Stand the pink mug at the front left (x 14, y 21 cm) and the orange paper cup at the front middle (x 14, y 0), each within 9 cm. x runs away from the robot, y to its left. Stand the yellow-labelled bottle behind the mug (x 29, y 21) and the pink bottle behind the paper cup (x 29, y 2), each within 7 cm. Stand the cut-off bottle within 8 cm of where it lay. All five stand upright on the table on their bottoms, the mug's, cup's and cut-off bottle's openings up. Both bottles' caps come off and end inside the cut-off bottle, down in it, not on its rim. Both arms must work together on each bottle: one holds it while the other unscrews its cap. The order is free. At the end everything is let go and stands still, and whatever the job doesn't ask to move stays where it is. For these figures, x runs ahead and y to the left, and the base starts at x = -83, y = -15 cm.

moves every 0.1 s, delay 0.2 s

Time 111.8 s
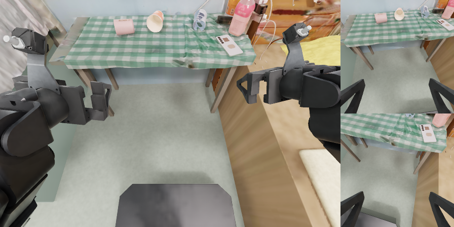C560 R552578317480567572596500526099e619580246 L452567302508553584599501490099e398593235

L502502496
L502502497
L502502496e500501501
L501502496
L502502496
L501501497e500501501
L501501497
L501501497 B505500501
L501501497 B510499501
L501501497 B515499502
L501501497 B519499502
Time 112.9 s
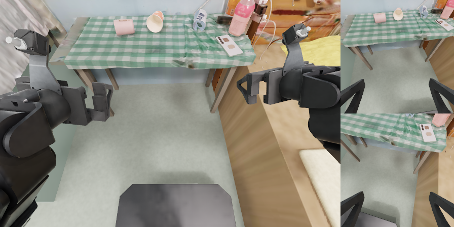C560 R552579317480567572596500526099e619580246 L452567302509553584599500489099e398593236

L501501497 B520498502
L501501497 B520498502
L501501497 B520498503
R500498501 L501501497 B520498503
R500498501 B521497503
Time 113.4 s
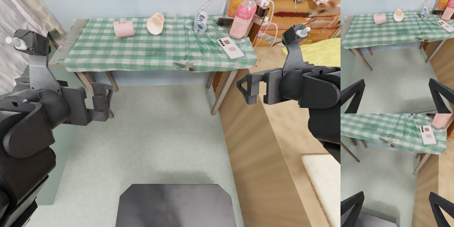C560 R558574321481567572597500526099e625575249 L459563306510553584599500489099e404588240

R501498501 B521497503
R500498500 B521497503
R500498500 B521497502
R500498500 B520498502
R500498500 B520498503
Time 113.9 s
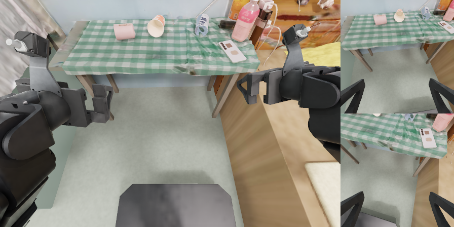C560 R554576319481567572597500525099e621577247 L455565304510553584599500488099e399590238

R500498500 B520498503
R500498500 B520497503
R500498500 B521497503
R500498500 B521497503
R500498500 B521497503
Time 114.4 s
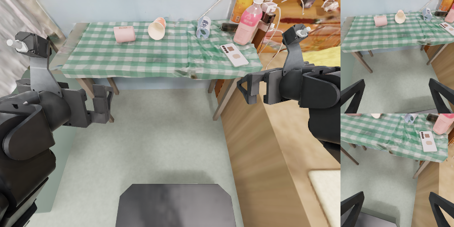C560 R558577318481567572597500526099e625577246 L459566303510554584599500488099e403591236

R500498500 B521498502
R500498500 B520498502
R500498500 B520498503
R500498500 B520497503
B520497503
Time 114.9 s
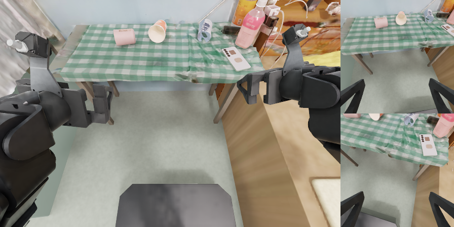C560 R560577321481567572597500525099e626578249 L460566306511554584599500488099e405591240

R500498500 B521497503
R500498500 B521497503
B521498503
B521498503
B520498502
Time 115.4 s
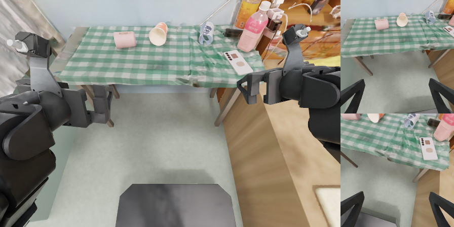C560 R555579317481567572596500526099e622580246 L455568301510554584599500489099e401593234

B520498502
B520497503
B520497503
B521497503
B521497503
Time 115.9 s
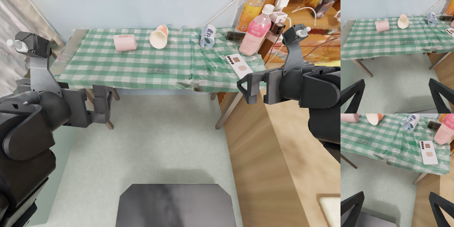C560 R556580319481567572596500526099e623580248 L457569303510554584599500489099e402594236

B521498503
B521498503
B520498503
B520497503
B520497502
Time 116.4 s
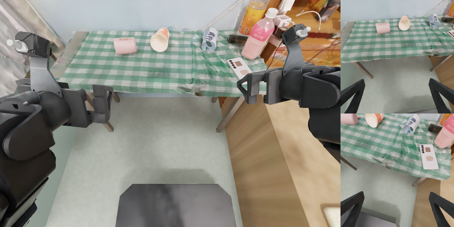C560 R551576322481567572597500526099e618577251 L451565306510554584599500489099e396590240

B520497502
B521497502
B521498503
B521498503
B521498503
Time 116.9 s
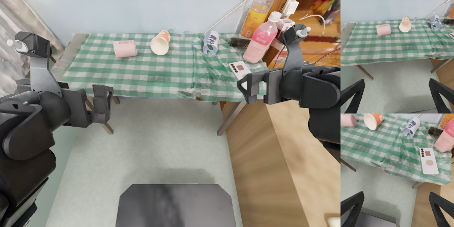C560 R554573318481567572597500526099e620573246 L454562303510554584599500488099e399587236

B520498503
B520498503
B520498503
B520497503
B520497502
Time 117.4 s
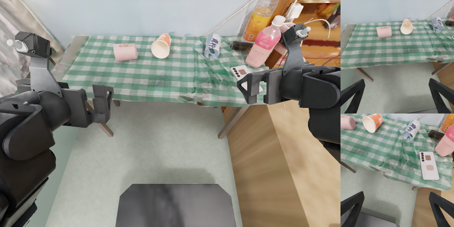C560 R555576320481567572597500526099e622576249 L455564305510554584599500488099e400590238

B521497502
B521497503
B521498503
B521498503
B520498503
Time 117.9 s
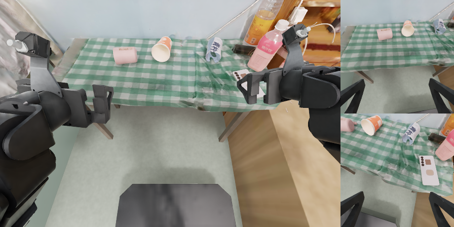C560 R558575320481567572596500526099e625575249 L458564305510554584599500489099e403589238

B520498503
B520498502
B520498503
B520498503
B521498503
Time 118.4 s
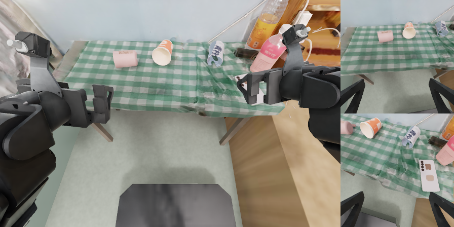C560 R555580319481567572597500525099e621580247 L455568304510554584599500488099e400594237

B521498503
B521498502
B521498502
B520498503
B520498503
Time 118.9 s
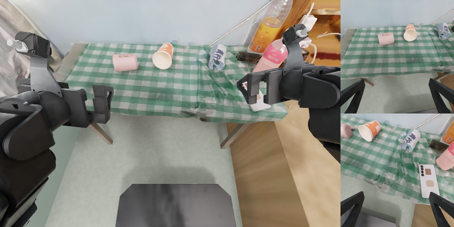C561 R555576318482567572597500524099e621576245 L455564304511554584599500487099e399590238

B520498503
B520498503
B521498503
B521498502
B521498502
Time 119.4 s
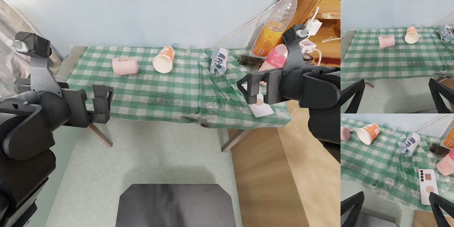C560 R552574320480567572596500526099e619574249 L453563304509554584599500489099e398588237

B521498503
B520498503
B520499503
B520499503
B520499503
